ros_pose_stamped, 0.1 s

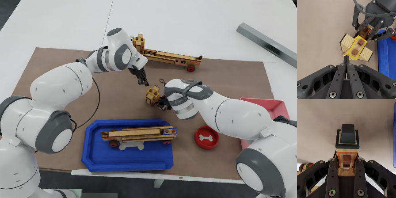R 541 -45 48, 30 57 -77, -89 46 0, 32. L 594 29 133, -11 -41 -90, -98 -8 16, 1. Camera 0 -1 975, 51 1 -86, 6 -100 2
right_pose: {position: {x: 0.5409, y: -0.0453, z: 0.0480}, orientation: {x: -0.489, y: 0.802, z: 0.176, w: 0.294}}
right_gripper: {position: 0.0321}
left_pose: {position: {x: 0.5936, y: 0.0295, z: 0.1328}, orientation: {x: 0.728, y: -0.649, z: 0.099, w: 0.196}}
left_gripper: {position: 0.0007}

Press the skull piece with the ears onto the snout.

right_gripper: {position: 0.0000}
left_pose: {position: {x: 0.5828, y: 0.0316, z: 0.1411}, orientation: {x: 0.804, y: -0.569, z: 0.082, w: 0.155}}
left_gripper: {position: 0.0005}
